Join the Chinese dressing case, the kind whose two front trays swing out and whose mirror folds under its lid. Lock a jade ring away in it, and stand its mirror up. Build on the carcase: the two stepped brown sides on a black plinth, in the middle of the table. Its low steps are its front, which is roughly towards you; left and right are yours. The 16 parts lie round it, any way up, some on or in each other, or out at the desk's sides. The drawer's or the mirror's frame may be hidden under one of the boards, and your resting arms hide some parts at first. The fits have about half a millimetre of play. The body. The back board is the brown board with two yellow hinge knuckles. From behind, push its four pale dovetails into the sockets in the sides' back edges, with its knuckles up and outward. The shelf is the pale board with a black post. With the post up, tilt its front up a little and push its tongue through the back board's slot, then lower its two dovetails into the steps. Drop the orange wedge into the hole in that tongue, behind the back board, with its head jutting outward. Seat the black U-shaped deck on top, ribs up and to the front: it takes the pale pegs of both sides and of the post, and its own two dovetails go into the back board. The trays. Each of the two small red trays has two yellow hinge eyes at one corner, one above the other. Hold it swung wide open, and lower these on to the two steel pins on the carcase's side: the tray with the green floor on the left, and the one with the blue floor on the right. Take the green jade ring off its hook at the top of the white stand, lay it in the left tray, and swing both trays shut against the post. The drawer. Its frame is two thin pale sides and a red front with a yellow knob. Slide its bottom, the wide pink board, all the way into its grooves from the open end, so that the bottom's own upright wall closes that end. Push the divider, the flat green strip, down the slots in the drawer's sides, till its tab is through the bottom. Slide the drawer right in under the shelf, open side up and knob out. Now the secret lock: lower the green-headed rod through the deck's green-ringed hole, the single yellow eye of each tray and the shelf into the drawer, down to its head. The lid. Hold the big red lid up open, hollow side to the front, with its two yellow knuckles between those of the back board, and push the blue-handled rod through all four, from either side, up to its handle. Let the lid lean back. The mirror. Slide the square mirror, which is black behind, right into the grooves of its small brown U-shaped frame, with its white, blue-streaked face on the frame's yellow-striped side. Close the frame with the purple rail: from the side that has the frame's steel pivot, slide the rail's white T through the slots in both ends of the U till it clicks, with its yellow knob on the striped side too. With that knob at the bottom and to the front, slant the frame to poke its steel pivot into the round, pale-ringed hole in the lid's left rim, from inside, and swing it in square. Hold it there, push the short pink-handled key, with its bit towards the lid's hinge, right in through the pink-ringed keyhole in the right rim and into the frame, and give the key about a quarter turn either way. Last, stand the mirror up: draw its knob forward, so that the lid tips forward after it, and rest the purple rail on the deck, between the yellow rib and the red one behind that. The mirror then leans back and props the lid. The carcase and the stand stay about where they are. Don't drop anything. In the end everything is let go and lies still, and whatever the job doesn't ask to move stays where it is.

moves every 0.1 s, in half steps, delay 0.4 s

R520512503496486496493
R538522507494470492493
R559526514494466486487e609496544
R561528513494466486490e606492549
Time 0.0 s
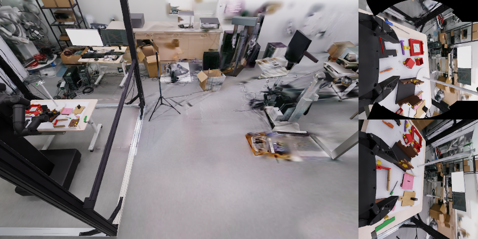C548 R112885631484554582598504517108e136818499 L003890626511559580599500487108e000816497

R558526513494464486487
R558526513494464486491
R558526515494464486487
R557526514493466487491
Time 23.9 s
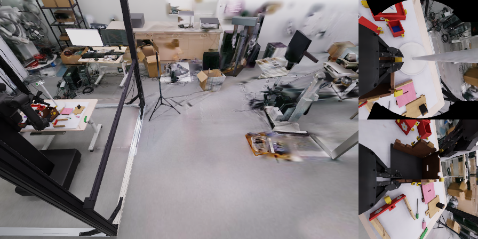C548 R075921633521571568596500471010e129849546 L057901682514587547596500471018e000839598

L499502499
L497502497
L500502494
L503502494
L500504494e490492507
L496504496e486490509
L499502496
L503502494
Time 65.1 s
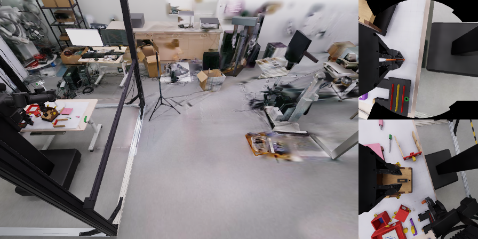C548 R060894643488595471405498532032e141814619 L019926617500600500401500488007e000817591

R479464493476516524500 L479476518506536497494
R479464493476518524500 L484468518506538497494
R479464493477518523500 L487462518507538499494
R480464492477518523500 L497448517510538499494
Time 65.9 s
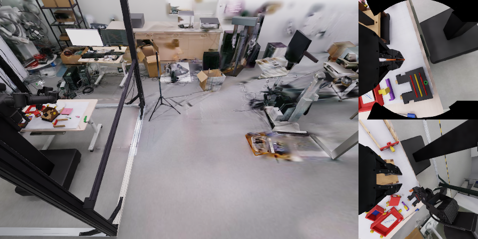C548 R051879639452572451419483556032e145817615 L014914622504600506407502536007e000807594

R489480494487510513500 L511444511508522497494e494488497
R487474496483512517500 L513436507508526497494
R487476496484512516500 L516436510508524497494
R487478496484512516500 L514436511510524499494
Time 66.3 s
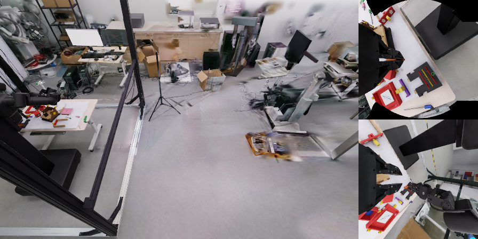C548 R047873637438557446427482565029e147820612 L016901624508599511417501555007e000801595

R484474493483512517500 L516430510510526499494
R487478493486510514500 L516434510508524497494
R487476493484510516500 L514436511508524497494
R486470494483512517500e501524473 L516430510508526497494
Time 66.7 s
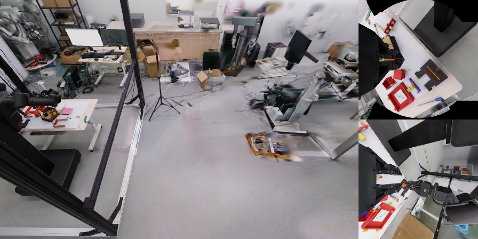C548 R044868636428544446434482573029e148823609 L018889625511598514428499569007e000797596

R489478494484512516500 L514436511510522496494
R489478494486510514495 L514442511510520499494
R489480494487508513495 L510448507508520500494
R490482496489508511500 L511454508508518497494
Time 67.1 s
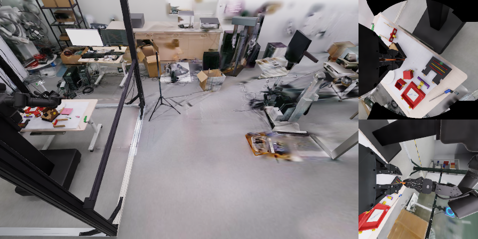C548 R041863635420530448442484580029e149826606 L021876626516597516442497581007e000792598

R492486497492506509500 L510464507506514497494
R493488496493504507500 L506470506504510499494
R496492499496504504500 L504480504503506500494
R496490499494504506500 L504490501
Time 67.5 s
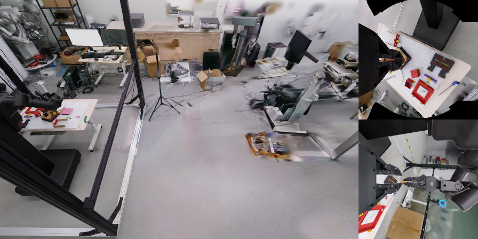C548 R039859634414517451449487585025e149829602 L023866627520596518453493588007e000788599

R493486499492506509500 L504496501
R493486499492506509500 L501498501
R493486496492506509500
R493484499492506509500 Le496486499
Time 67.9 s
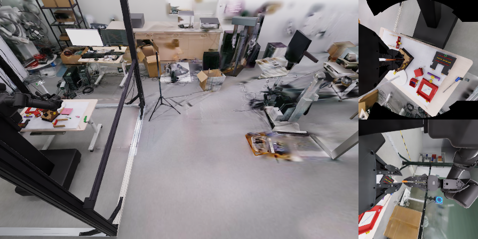C548 R038857633412512453452488587025e149830600 L024862627521596518457492590007e000786600

R494488497493504507500 Le496484499
R497494500497502506500
R497496500
hold
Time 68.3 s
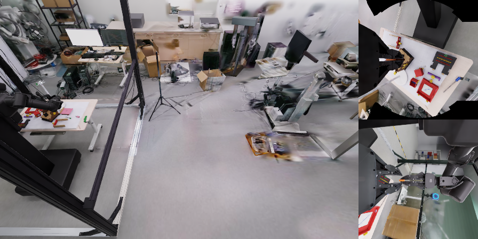C548 R036854633410503457456492590025e149832598 L024862627521596518457492590007e000785600

hold
hold
hold
hold
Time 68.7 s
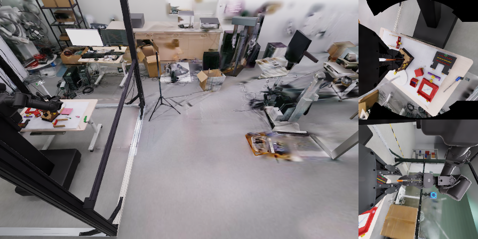C548 R036854632410502457457492590025e149832597 L024862628521596518457492590007e000784600

hold
R490500496
R483500492
R480500489
R482500487
R487502490
R487502490
R487504490
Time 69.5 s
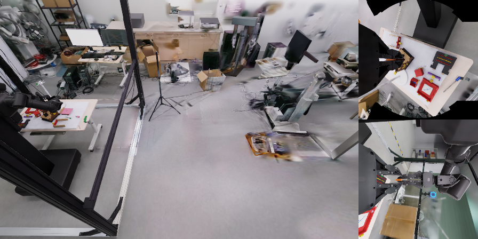C548 R034853632409501458458491590025e148833597 L024862628521596519458492590007e000784600

R486502489
R487502490
R493502493499500501475
R497504494497500500475
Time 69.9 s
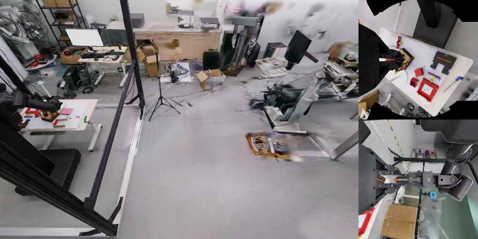C548 R031853631409501458458491590025e147833597 L024862628521596519458492590007e000784600

R500504497499500499484
R500502500501500499494
R500502500500500500494
R500502500500500500494
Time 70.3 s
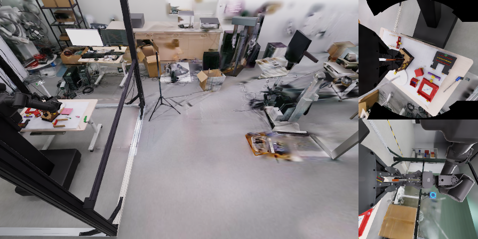C548 R030853630409500457458492590007e147834597 L024862628521596519457491590007e000784600

hold
hold
hold
hold
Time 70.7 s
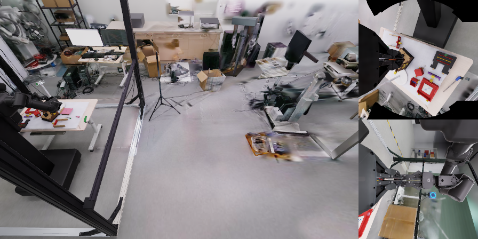C548 R030853630410500457458492590007e147834597 L024862628521596519457491590007e000784600

L500500500500500500518
L500500500500500500518
L500500500500500500515
L500500500501500499507
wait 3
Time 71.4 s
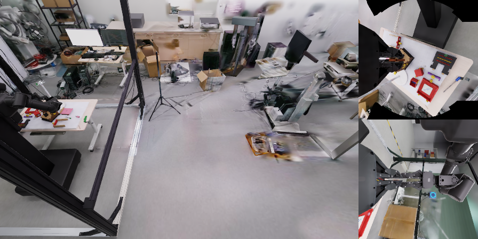C548 R030853630409500458458492590007e147834597 L024862627521596519457492590021e000784600

hold
hold
hold
hold
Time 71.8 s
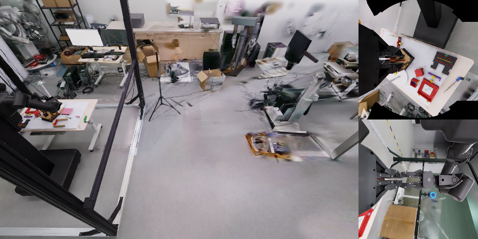C548 R030853630409500458458492590007e147834597 L024862627522596519457492590023e000783597

hold
L493478487500498497500
L486454475500494492500
L484468468501488479500
L487492462503482469500
R514494517494510494494 L484508445501480467500
R530486535489520489494 L486508441498482467500
R547478547487524484494 L487510439497482469500
R551474551487526484494 L486510443498480470500
